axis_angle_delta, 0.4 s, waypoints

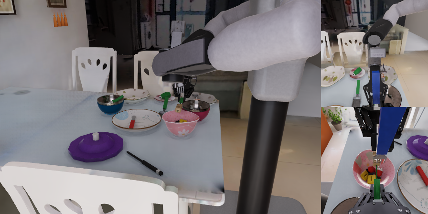R 316 2 109, 0 83 -56, 100 0 -1, 13. L 318 42 211, 0 -94 -35, -100 0 0, 15. Camera 218 936 431, 18 -92 -36, -98 -19 0

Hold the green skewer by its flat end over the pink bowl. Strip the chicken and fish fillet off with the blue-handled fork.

right position: 0.1 0.1 0.1; rotation: 0.91 -0.12 0.40 0.2; gripper: 0.0
left position: -0.1 0.2 -2.6; rotation: -0.70 0.50 -0.51 0.5; gripper: 0.0
